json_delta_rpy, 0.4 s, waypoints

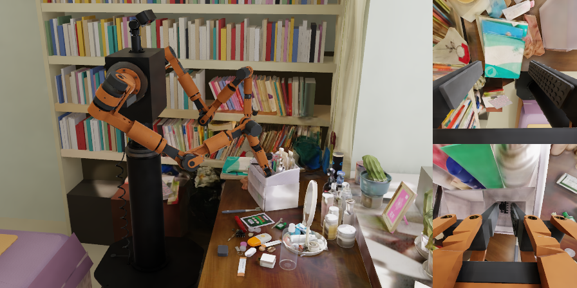R 574 29 151, 33 32 -89, 38 -91 -18, 21. L 461 393 244, 2 0 -100, -1 -100 0, 73. Camera 525 -1773 964, -10 93 -34, 99 11 0

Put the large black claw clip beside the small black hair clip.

{"right": {"position": {"x": -15.6, "y": -41.9, "z": 70.0}, "rotation": {"roll": 0.2, "pitch": -0.1, "yaw": 0.0}, "grip": 0.28}, "left": {"position": {"x": -0.1, "y": 0.0, "z": 0.0}}}
